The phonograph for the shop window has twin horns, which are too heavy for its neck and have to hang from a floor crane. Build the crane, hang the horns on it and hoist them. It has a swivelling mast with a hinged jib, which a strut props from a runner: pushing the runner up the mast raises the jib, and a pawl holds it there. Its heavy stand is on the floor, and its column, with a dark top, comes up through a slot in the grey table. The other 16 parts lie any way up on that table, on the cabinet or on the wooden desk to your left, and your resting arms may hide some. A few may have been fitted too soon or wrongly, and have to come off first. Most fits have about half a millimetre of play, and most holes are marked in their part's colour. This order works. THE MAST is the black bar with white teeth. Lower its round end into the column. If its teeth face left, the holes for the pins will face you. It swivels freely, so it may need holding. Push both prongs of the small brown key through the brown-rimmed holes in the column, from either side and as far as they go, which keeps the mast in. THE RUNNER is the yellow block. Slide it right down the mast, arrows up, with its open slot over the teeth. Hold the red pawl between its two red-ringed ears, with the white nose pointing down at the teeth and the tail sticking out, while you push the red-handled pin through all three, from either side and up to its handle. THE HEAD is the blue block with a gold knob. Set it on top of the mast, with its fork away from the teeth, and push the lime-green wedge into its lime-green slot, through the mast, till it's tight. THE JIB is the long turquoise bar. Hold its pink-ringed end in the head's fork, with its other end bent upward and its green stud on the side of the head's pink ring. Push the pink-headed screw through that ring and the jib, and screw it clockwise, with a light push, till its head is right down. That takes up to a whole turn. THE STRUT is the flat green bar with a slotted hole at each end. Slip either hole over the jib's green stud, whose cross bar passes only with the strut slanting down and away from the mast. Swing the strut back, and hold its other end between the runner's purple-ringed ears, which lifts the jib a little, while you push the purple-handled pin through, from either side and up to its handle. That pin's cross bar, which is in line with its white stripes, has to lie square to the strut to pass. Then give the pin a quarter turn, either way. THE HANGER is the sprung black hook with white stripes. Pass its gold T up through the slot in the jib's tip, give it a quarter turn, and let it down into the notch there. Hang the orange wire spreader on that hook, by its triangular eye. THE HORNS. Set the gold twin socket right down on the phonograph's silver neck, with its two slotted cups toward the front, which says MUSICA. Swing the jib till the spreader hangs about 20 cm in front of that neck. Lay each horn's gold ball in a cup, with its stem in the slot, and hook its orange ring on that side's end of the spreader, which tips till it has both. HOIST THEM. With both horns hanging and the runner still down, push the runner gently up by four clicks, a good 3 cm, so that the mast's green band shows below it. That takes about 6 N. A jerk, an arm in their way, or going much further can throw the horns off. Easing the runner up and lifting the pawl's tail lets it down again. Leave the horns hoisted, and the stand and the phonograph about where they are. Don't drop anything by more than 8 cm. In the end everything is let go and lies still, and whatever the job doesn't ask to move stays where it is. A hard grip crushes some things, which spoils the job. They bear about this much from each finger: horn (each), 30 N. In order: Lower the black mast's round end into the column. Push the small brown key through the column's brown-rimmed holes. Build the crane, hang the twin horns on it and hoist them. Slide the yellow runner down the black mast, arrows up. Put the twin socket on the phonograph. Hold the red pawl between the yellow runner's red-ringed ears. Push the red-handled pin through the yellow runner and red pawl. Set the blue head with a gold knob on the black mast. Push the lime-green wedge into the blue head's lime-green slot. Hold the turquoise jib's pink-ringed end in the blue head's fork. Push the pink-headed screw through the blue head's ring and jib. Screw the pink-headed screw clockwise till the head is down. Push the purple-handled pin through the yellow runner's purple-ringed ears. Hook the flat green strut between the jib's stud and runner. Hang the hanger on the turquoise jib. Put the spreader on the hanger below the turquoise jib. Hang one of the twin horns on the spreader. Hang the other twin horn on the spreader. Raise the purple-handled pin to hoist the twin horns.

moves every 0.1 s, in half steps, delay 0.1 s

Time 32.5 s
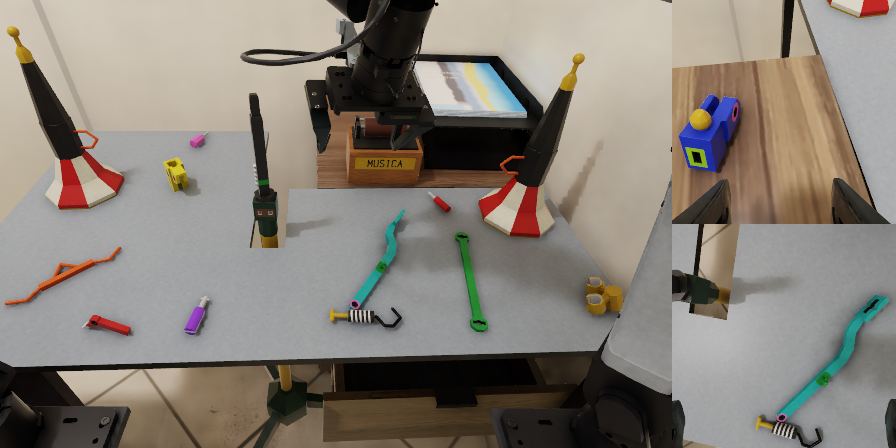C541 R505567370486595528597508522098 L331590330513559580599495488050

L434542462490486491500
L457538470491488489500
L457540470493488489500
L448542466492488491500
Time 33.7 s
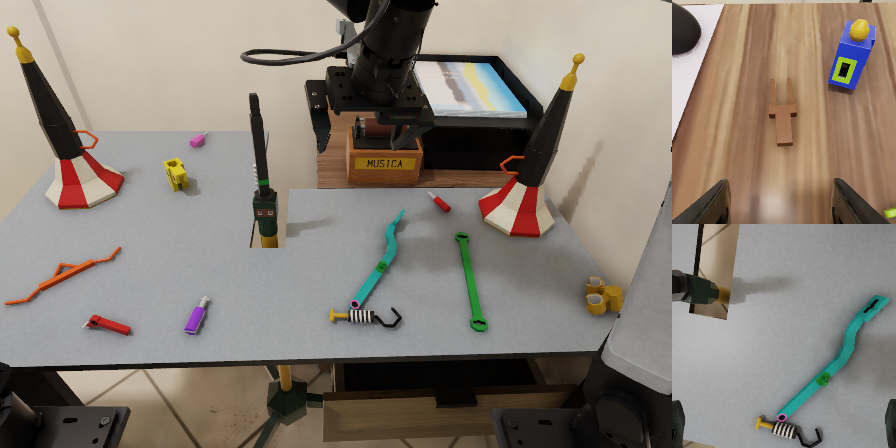C541 R505567370486595528597508522098 L305596315493563577600503507050

L516554524497500482500
L522558525497500480500
L527560529498502479500
L529556529498502479500
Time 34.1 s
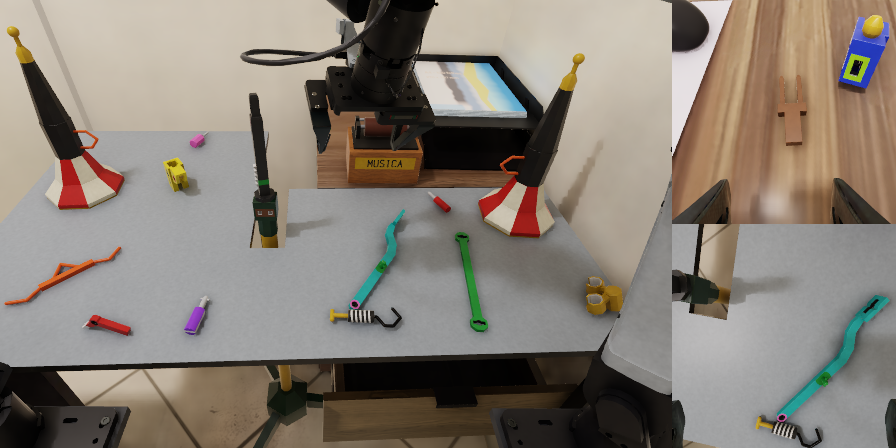C541 R505567370486595528597508522098 L304598316492563577600502508050

L520554525499502483500
L513552520498500487500
L507550519497500489500
L513548519498500485500
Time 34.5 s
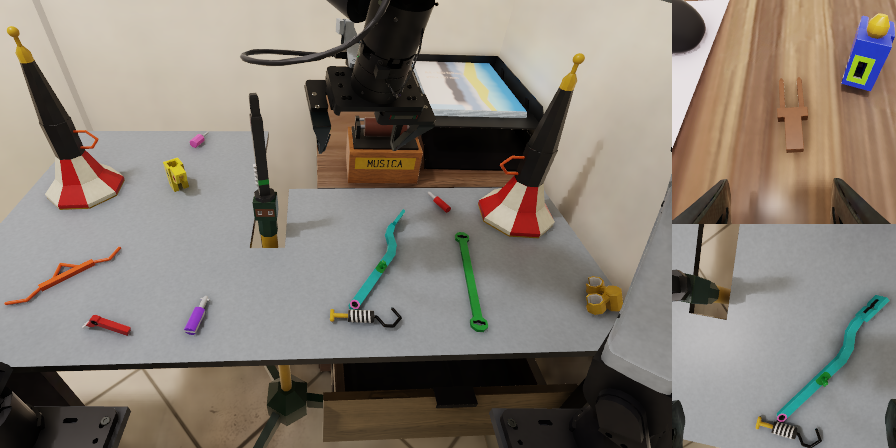C541 R505567370486595528597508522098 L303599318491563577600505508050

L518546518499500483500
L520546516499500483500
L520544516498500485500
L522544517499500483500
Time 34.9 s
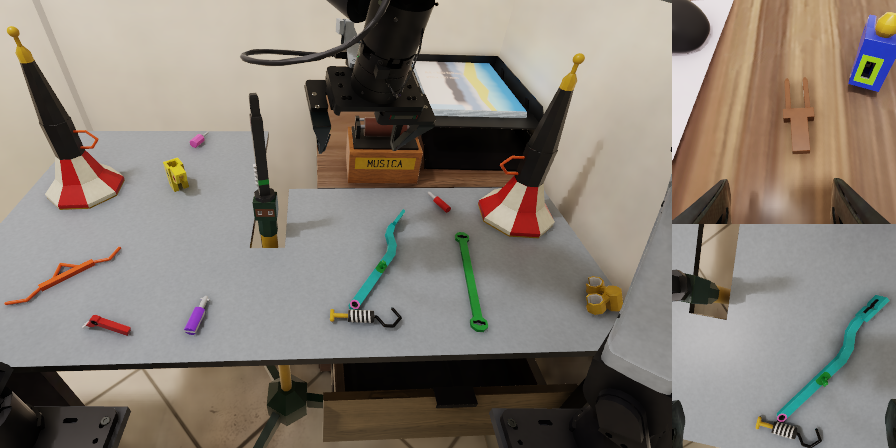C541 R505567370486595528597508522098 L302599318490563577600505508050

L523542515499502483500
L517534511498502487500
L511524505497500491500
L506512500
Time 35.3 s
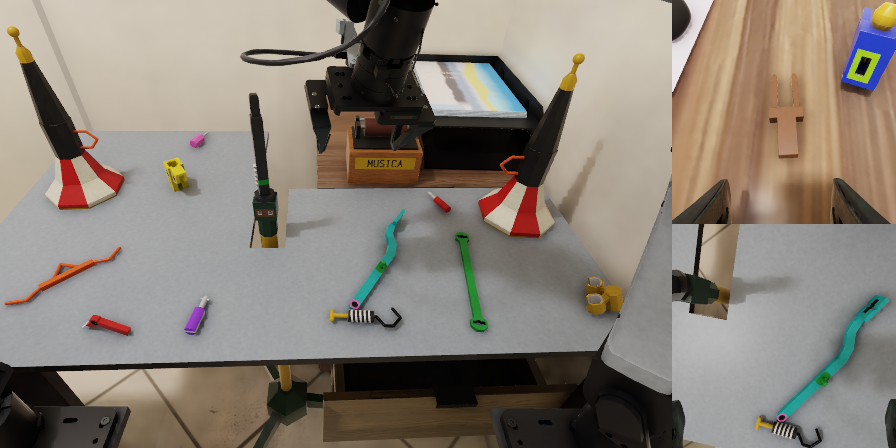C541 R505567370486595528597508522098 L305604320495564577600498508050

L502504499
hold
hold
hold
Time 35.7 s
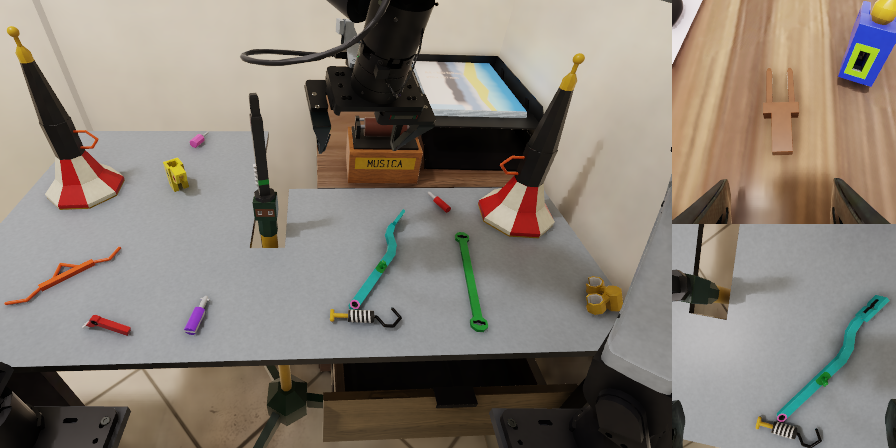C541 R505567370486595528597508522098 L305605320496564576600497508050

L500502506
L499502510
L499510525501500504500
L495514538500498506500
L501518540
L500510535
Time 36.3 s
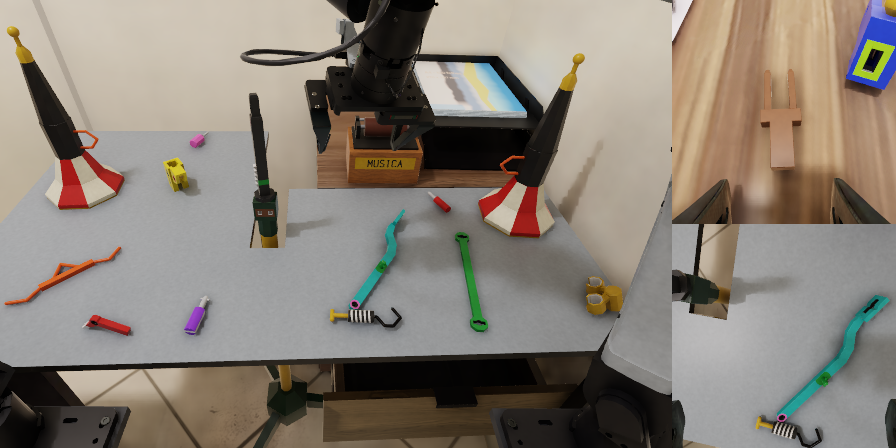C541 R505567370486595528597508522098 L305610326495564576600499508050

L497506524501496498500
L495504517
L494504513
L497506512
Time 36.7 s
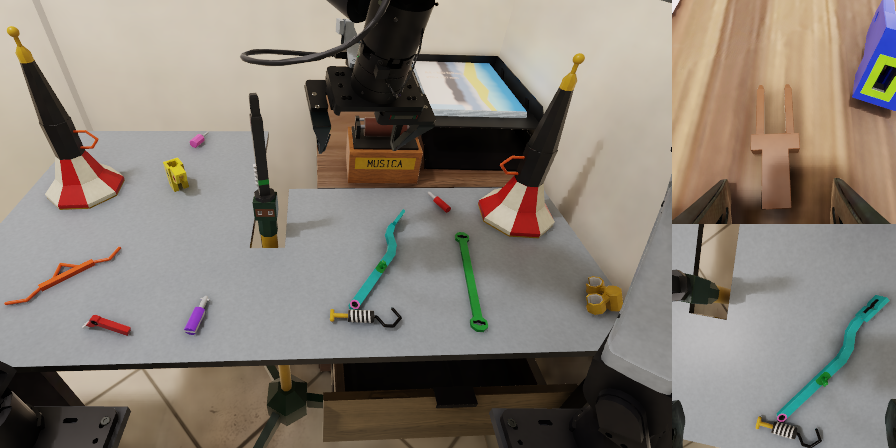C541 R505567370486595528597508522098 L305612329494564576600498509050

L497506510
L497508510
L497510512
L498512514
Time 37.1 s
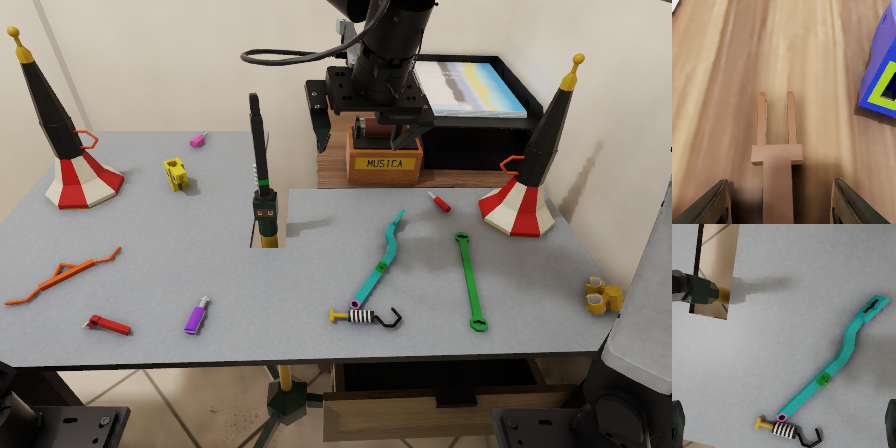C541 R505567370486595528597508522098 L305613330494564576600499509050

L499508510
L501504504
L501504502
L502504501
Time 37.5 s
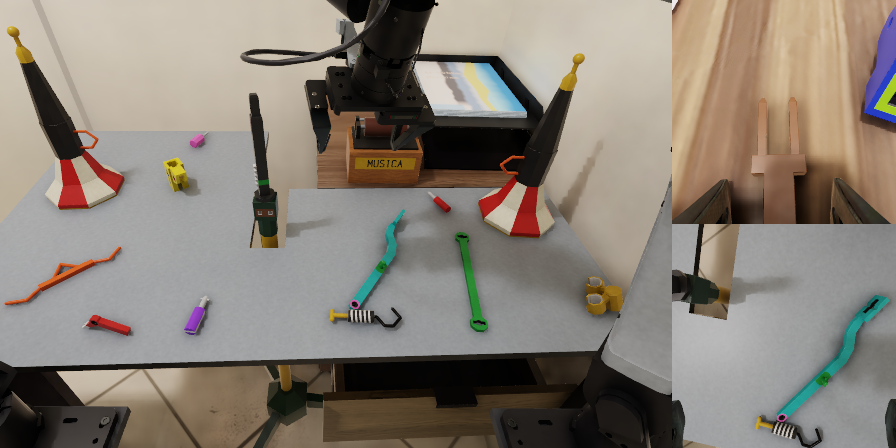C541 R505567370486595528597508522098 L305613331494564576600499509050

L502504501
L502504501
L500504500
L502504501
L502504501
L502504501
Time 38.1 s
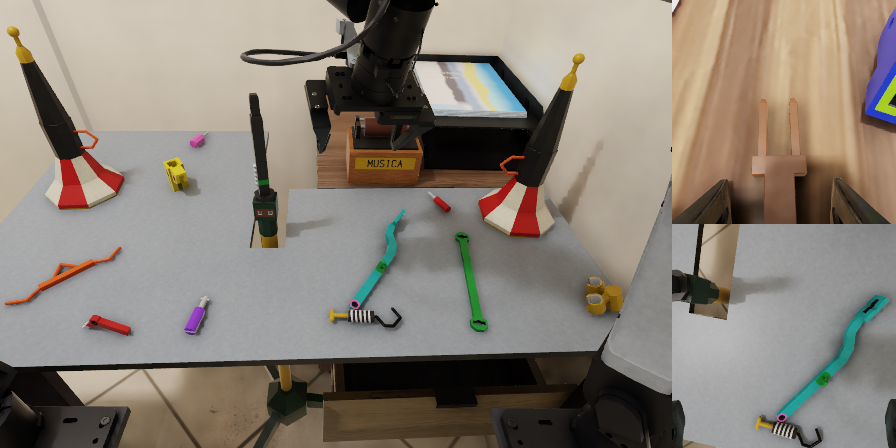C541 R505567370486595528597508522098 L304613331493564577600499509050

L502504501
L502504501
L500504500
hold
L500504500499500498460
L500504500498500499460
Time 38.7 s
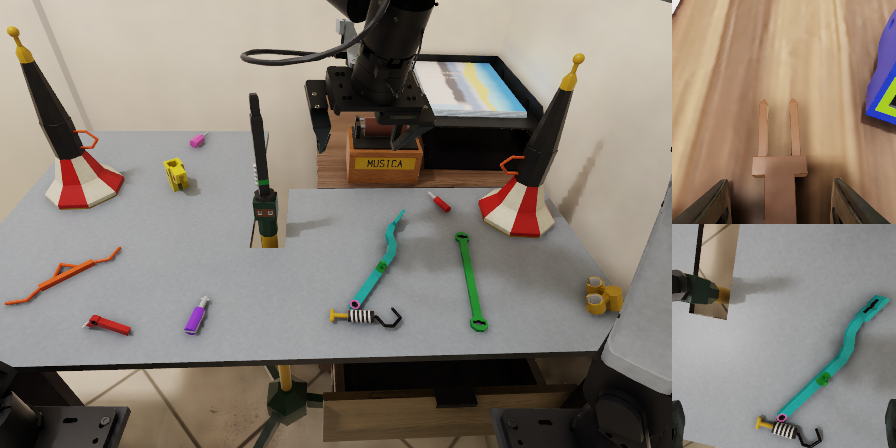C541 R505567370486595528597508522098 L304613332493564577600499509030

L501504498499500498471
L502502499499500498487
L501502498498500499488
L501502498498500499488
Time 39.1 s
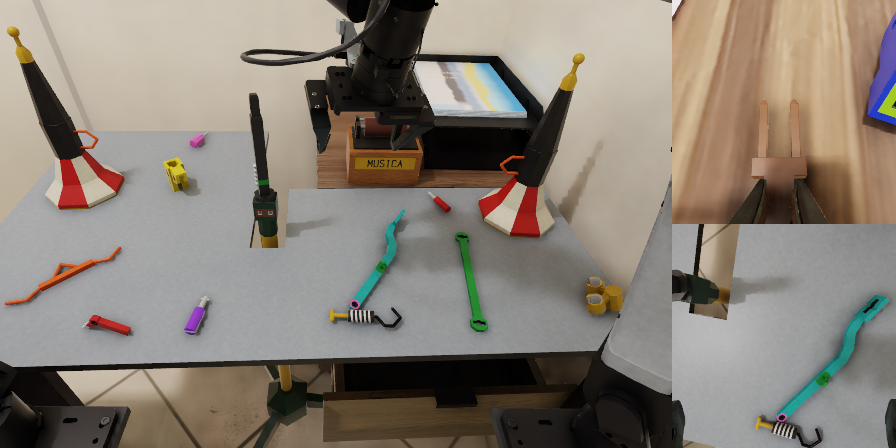C541 R505567370486595528597508522098 L304613332493564577600499509013

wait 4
R518504495499498496500 L496486499499500502490
R538508492497498491500 L490470499500500506490
R561514485497490482500 L492458500500500506490
R580512484499484475500 L494446498500500506490
R589502481500476473486 L503424511498500508490
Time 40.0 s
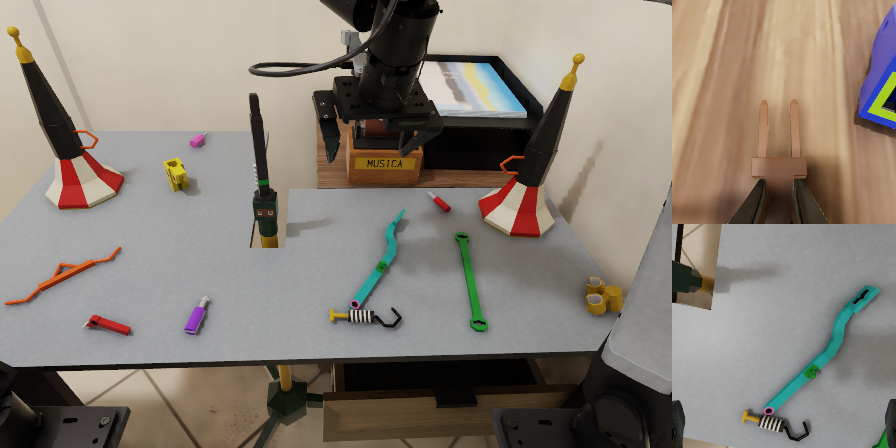C541 R512570368492597524597502525098 L306613332497565576599494509013

R592498479497472474486 L510402524496502513490
R592498477495470475492 L515382534497502518490
R592502473494470477500 L528372533501502519490
R588502470492468477500 L538376526504502516490
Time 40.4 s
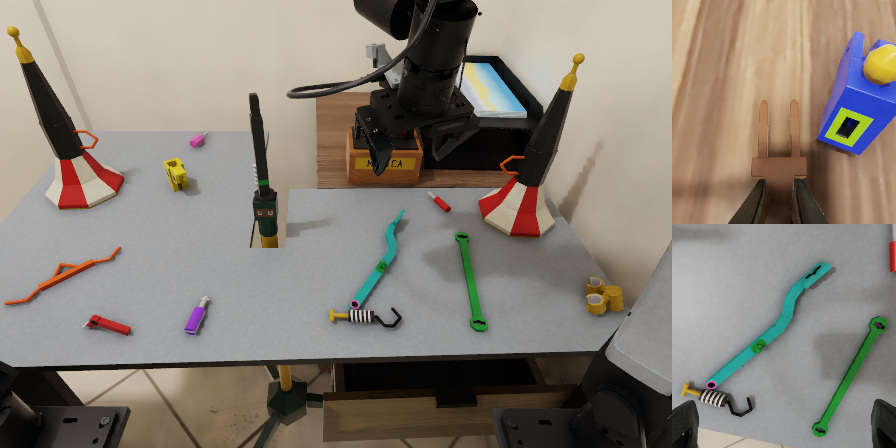C541 R527571365502598520592491538084 L312604336499571571600494507013

R587502467490468478500 L546384520502500513490
R561500478494474484500 L527408514506500514490
R559504478492476485500 L533410514506500514490
R566510474491474483500 L546412514504502514490
